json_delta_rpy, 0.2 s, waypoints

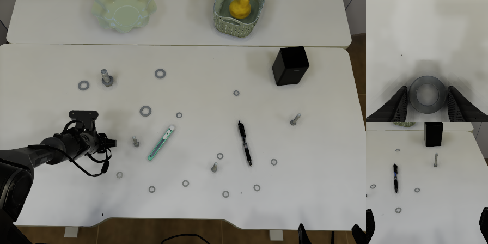R 103 -306 248, 87 5 -50, 6 -100 1, 100. L 334 262 13, 35 4 -94, 8 -100 -1, 36. Camera 21 -19 942, 39 3 -92, 7 -100 0

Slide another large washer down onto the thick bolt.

{"right": {"position": {"x": 0.0, "y": -0.1, "z": 0.0}}, "left": {"position": {"x": -0.5, "y": 0.2, "z": 4.9}, "rotation": {"roll": 0.0, "pitch": 0.4, "yaw": 0.6}, "grip": 0.31}}
